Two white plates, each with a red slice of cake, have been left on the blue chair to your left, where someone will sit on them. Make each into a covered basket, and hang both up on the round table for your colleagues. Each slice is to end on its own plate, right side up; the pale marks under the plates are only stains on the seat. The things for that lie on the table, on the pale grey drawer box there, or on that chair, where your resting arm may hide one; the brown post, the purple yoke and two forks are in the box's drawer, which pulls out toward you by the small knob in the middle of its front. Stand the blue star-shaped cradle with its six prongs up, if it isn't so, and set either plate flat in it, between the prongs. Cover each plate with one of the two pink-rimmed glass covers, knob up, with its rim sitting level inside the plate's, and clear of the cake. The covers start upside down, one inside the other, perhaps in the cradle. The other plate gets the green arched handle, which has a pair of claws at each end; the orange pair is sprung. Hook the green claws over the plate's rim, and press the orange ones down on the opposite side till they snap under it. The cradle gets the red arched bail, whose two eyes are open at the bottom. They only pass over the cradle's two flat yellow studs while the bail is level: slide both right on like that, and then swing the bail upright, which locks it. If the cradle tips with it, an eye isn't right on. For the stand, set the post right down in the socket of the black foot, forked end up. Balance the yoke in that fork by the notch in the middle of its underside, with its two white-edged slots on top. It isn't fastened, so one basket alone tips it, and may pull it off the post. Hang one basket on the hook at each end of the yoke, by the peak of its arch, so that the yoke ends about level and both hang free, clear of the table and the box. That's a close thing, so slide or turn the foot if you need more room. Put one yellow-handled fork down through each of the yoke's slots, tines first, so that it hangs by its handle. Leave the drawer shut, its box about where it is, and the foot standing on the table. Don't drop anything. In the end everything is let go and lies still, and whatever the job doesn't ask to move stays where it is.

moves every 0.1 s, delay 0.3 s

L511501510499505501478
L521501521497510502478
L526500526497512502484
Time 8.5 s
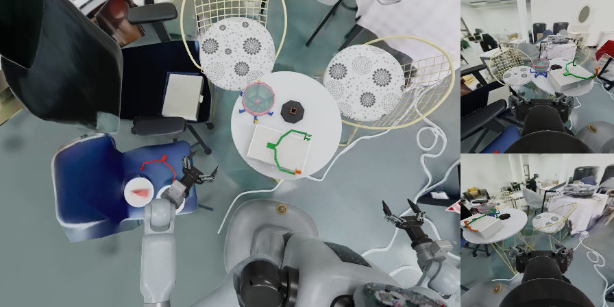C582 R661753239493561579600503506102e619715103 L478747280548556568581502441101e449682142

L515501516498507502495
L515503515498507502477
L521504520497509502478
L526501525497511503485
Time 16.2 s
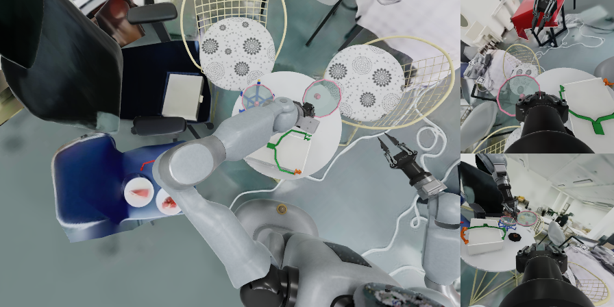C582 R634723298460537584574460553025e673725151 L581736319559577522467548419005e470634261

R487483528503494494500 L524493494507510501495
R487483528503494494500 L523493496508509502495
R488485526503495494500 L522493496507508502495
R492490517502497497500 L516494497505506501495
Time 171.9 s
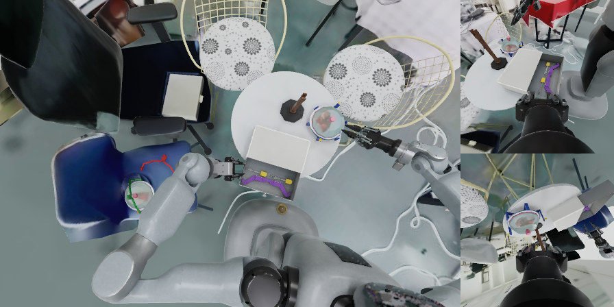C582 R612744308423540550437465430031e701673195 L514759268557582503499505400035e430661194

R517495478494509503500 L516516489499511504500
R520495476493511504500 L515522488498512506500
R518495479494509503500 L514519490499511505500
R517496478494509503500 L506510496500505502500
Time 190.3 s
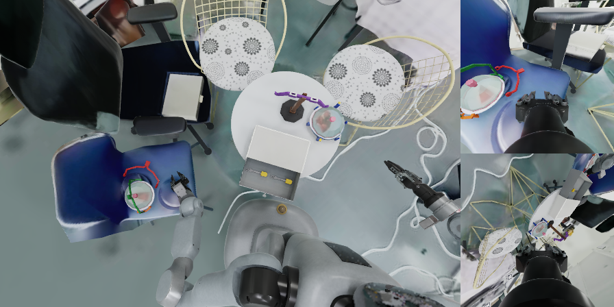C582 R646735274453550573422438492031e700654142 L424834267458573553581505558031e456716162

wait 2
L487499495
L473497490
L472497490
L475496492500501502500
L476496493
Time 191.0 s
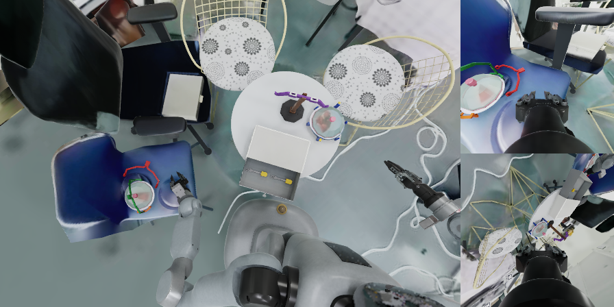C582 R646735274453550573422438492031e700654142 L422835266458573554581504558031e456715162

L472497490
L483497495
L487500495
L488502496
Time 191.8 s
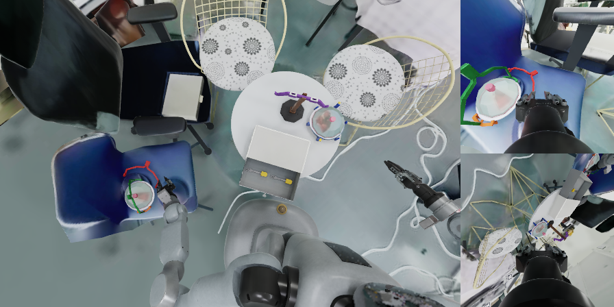C582 R646735274453550573422438492031e700654142 L407834260458573554582505557031e453711161

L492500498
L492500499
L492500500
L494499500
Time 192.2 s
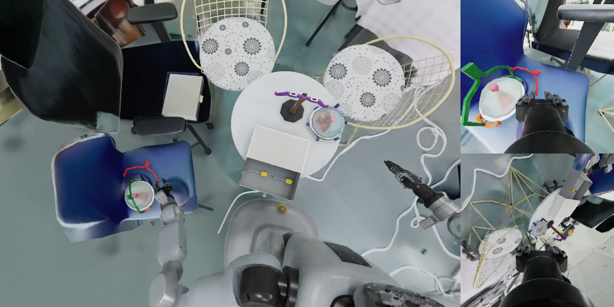C582 R646735274453550573422438492031e700654142 L404835258458574553582505557031e452711162

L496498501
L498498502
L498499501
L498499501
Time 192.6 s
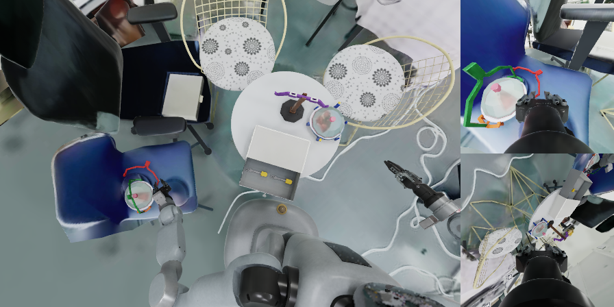C582 R646735274453550573422438492031e700654142 L402835257458574553582505557031e452711162

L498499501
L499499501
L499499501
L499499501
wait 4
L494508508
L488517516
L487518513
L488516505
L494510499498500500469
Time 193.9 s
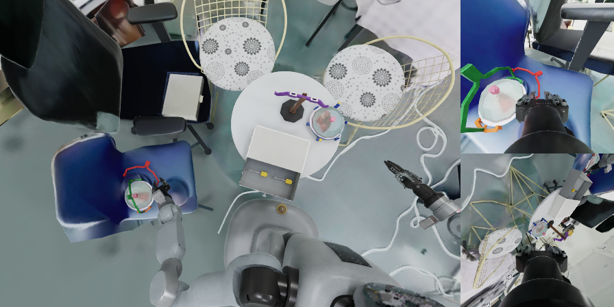C582 R646735274453550573422438492031e700654142 L401837261458573554582504557031e453713165

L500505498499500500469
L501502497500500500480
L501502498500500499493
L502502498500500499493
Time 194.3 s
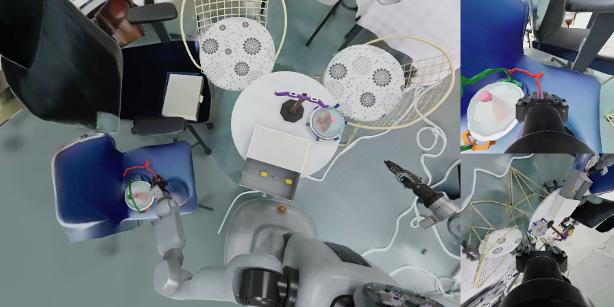C582 R646735274453550573422438492031e700654142 L397841264458573554582505557013e454717171

L501502498499499500493
L501491498
L502481498
L501465502
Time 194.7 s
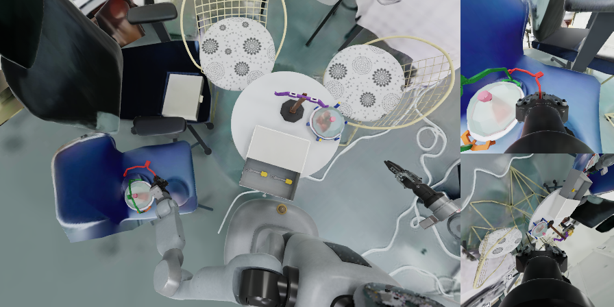C582 R646735274453550573422438492031e700654142 L397841264458573554582505557007e453717171

L503455505
L504470506
L505490506
L503500500
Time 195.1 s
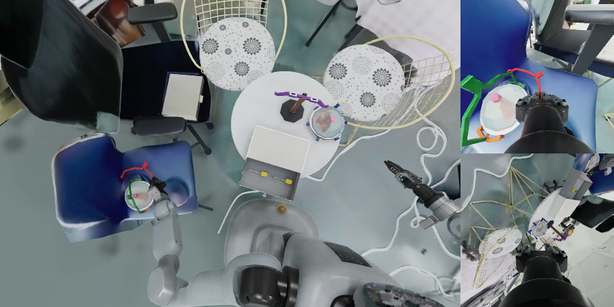C582 R646735274453550573422438492031e700654142 L396832262457574552581506558007e450711166

L501501498
L501501498
L501501499
L501501499
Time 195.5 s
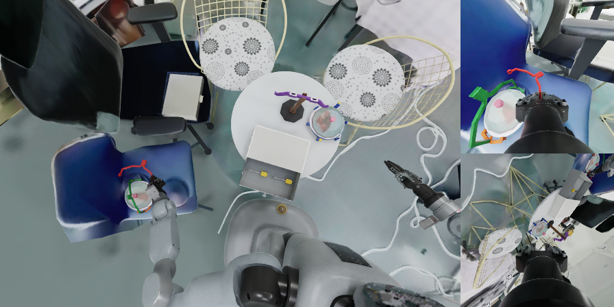C582 R646735274453550573422438492031e700654142 L397826264458574553582505557007e448706164

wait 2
L513492503501504499493
L526484506502508498493
L531479510503510498493
L520484509503507499493
L520484508502507499493
L525481508502508499493
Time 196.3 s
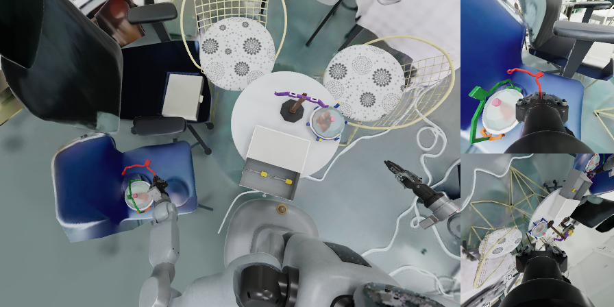C582 R646735274453550573422438492031e700654142 L402824264462574555585504553007e447703162

L531478511503510498493
L521485508502507499493
L520485507502506499493
L526480508502508499493
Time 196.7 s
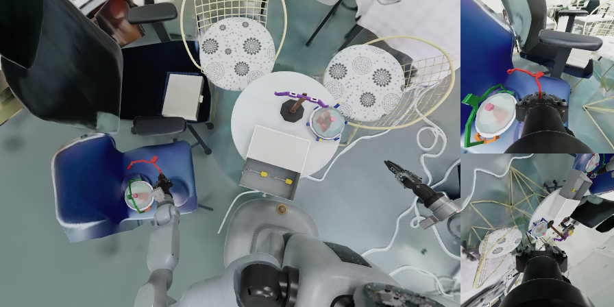C582 R646735274453550573422438492031e700654142 L413816267471573562591500542007e445697158

L531477509502509499493
L521484508502506499493
L521485507502506499493
L525481507502508499493
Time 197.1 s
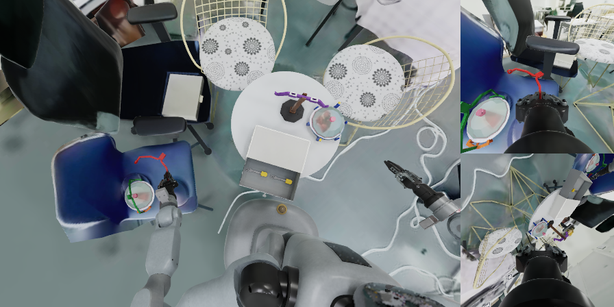C582 R646735274453550573422438492031e700654142 L422810269479572566595498533007e444691156

L531477509503510498493
L520484507502506499493
L520485506502506499493
L526481507502508499493
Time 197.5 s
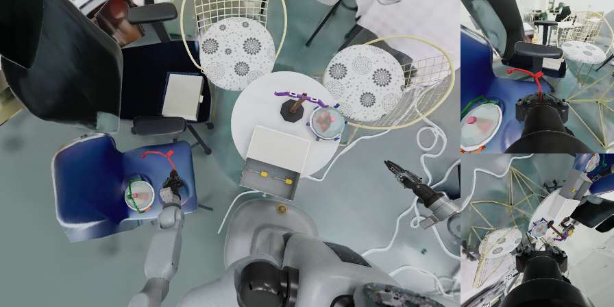C582 R646735274453550573422438492031e700654142 L432803271487570570597495523007e442686155

L530478508502509499493
L521485506502506499493
L521486506502506499493e500496497
L526482507502508499493
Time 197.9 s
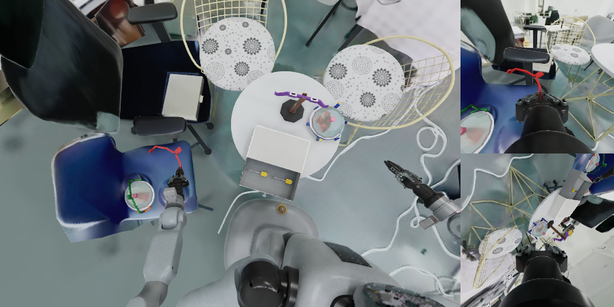C582 R646735274453550573422438492031e700654142 L441796273495569573599493513007e441681154

L531478509502509499493
L521486506501506499493
L522486508501507499493
L526484508501509499493
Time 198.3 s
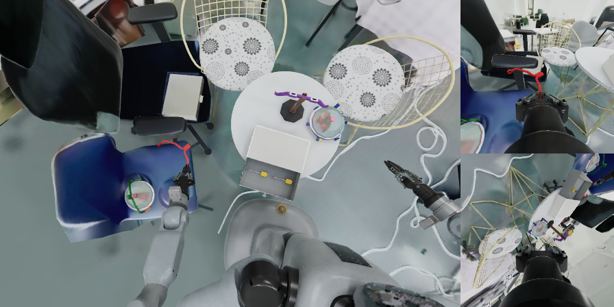C582 R646735274453550573422438492031e700654142 L451789276504567574600492502007e441678154

L531479511502510499493
L520486507502506499493
L521487507502507499493
L526484509501509500493
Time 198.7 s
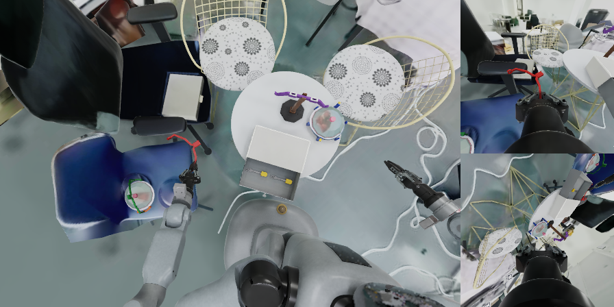C582 R646735274453550573422438492031e700654142 L461783279513566574599491491007e439675155

L532480512502510499493
L522486508502507499493e499501503
L520489506501506500493
L525484510501508499493
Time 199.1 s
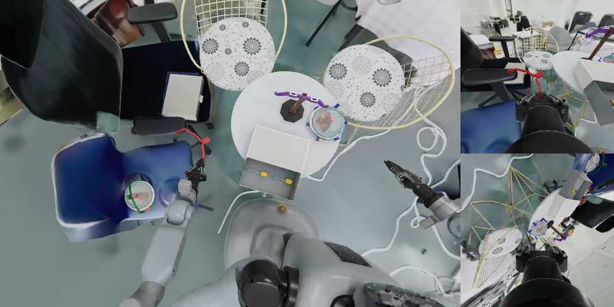C582 R646735274453550573422438492031e700654142 L470777282522564574597490480007e438673157

L533479513502511499493
L520487508502507500493
L521488507501506499493
L527485509501508499493
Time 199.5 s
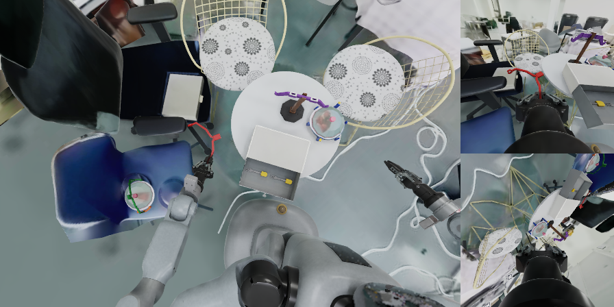C582 R646735274453550573422438492031e700654142 L480771286531563572594489469007e437673160

L533479512503511499493
L521487507502507499493
L519488507501506500493
L526484508501508500493
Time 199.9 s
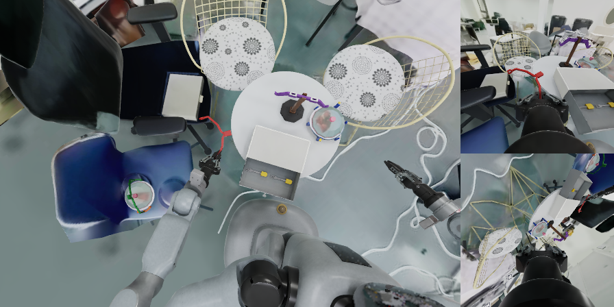C582 R646735274453550573422438492031e700654142 L490765289539561569590489459007e435672165

L533478512503510499493
L522487507502507499493
L521487507501507500493
L526484508502508500493e497503516
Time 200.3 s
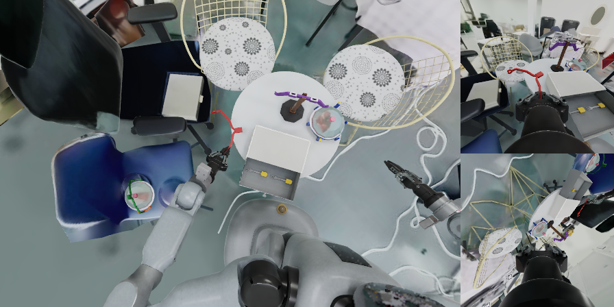C582 R646735274453550573422438492031e700654142 L500759292547559565585489449007e433671170

L532478511503510499493e497503520
L520488505501507499493
L520488506502506500493
L526485507502508500493
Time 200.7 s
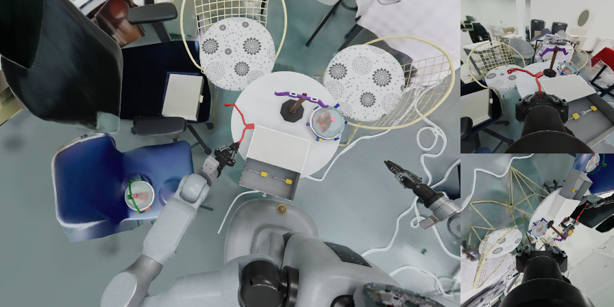C582 R646735274453550573422438492031e700654142 L510753296554557561579490439007e432671177

L532480509502510500493
L520488506502506500493
R494500507501497498500 L520488505502506500493
R487500514503492495500 L527486506501508500493
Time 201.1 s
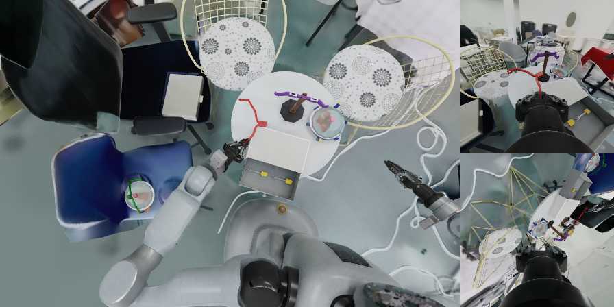C582 R646735274453550573422438492031e700654143 L520747298561556556572491431007e431670185

R483499518505490494500 L532481509502510500493
R490499512503494497500 L519489505502506501493
R490499512503494497507 L519490505502506501493
R487500516504492495507 L527486506502509501493
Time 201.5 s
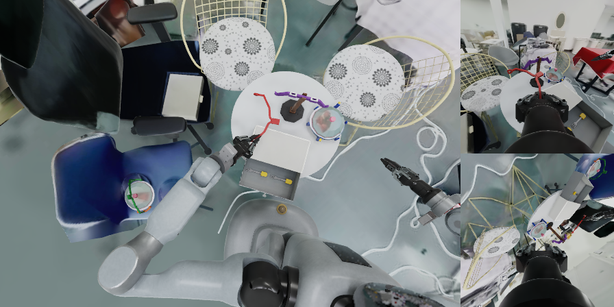C582 R643736277451550571420442486031e701655146 L529742300566555551565492425007e430668194

R483499519505491495505 L533482508502510501493
R491499512503494496500 L519490506501506500493
R491499511503494496500 L521493505501506501493
R487499515504492495500 L528494505500508502493
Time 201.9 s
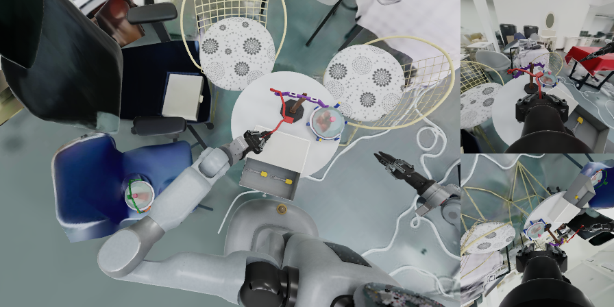C582 R637736283446550568419449473037e703660154 L541736303572554544555495416007e431662207

R483499518505491494500 L535491505500511502493
R490499513503494496500 L520495505500506502493
R490499512503494497506 L521500504499506503493
R488499515504492494506 L530502502497508503493
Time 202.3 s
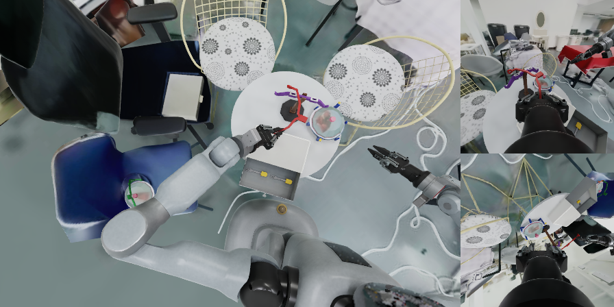C582 R632736289442550564419456462037e705663162 L552733305575555535545496411007e435655221

R483499518504491494505 L536500503498510503493
R489497513503495497500 L521501503499506502493e520484527
R491499512503495496500 L521504503498505503493e523484528
R488500515504492494500 L528508503496507506493
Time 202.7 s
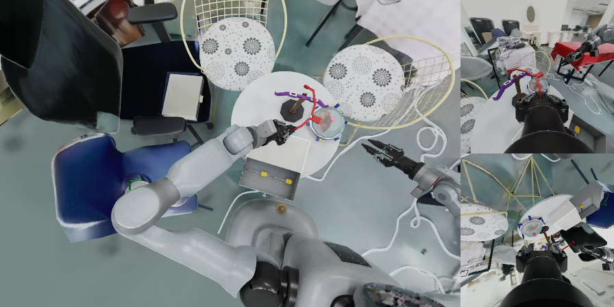C582 R627737294439552560421464451042e705666170 L563732305577559525535495406007e443648235

R483498517504491494500e497513523 L533508503496508506493
R490498512503495496500e498511514 L521505505498505503493
R492499509502496497500 L515507504497504503493
R493501508502496496500 L515507503497503504493
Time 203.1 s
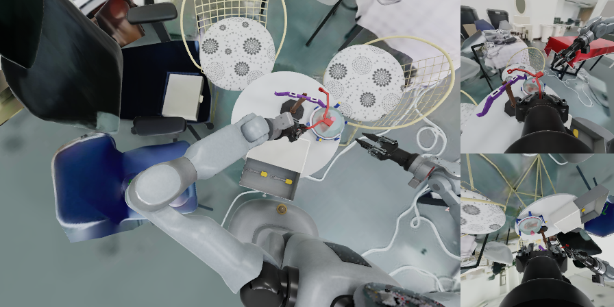C582 R622737300437554557424473441043e704669178 L575734306575564515526492404007e454642249

R491498509503496497500 L517505503498503503493
R493499507502496498500 L513505502498502503493
R495500505501497498500 L509505503498502503493
R497500505501498498500 L508503502
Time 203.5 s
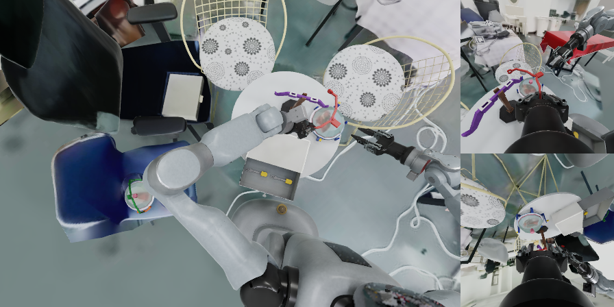C582 R618736304437555554426479435043e704672183 L582737306573568508521489403007e463639257

R497500503 L506503502499501501493
R497500503501499499500 L506503501
R497501503501498498500 L506501502499501501493
R497500503 L505502501
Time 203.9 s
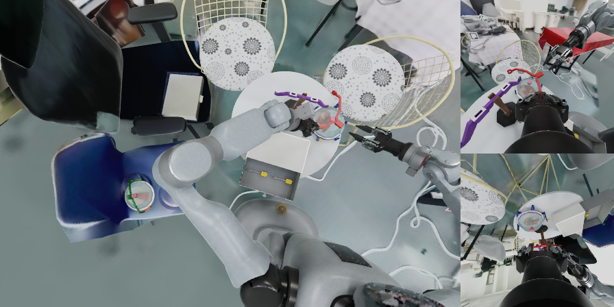C582 R616736306436556553429482432043e703673187 L586739307571571504518487403007e468639261

R497500502500499499500 L506502502500501501493
R498500501 L504502501
L502500501
hold
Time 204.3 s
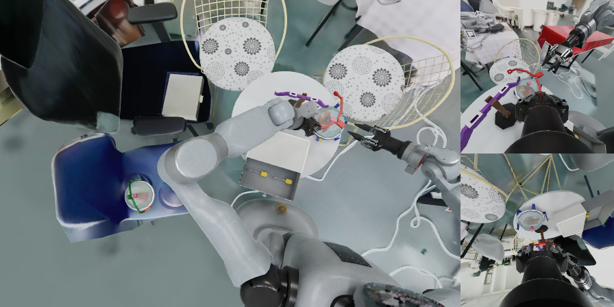C582 R615736307436556552429484431043e703673188 L588740307570572502517486403007e471639263

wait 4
R493504505501499499500
R488507508
R486506508501499499500
R491506506501500498500
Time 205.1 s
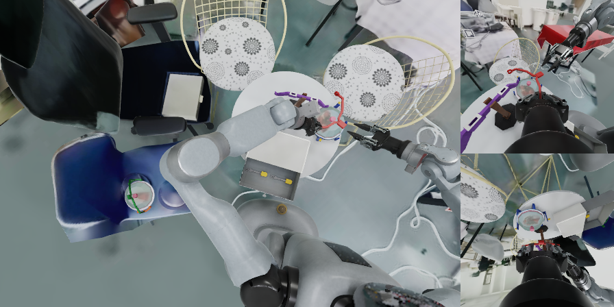C582 R614736307436557552430485430043e702673190 L589740307569572502517486402007e472639264

R494504504
R495504502
R495505503
R496505503
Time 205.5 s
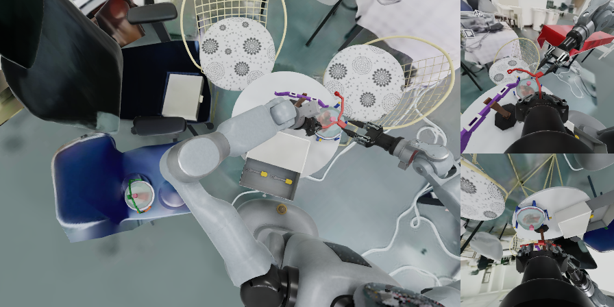C582 R610738311437557553430488430043e701675194 L589740307569572502517486402007e472639264

R497505503
R497505503
R497505502
R497503502
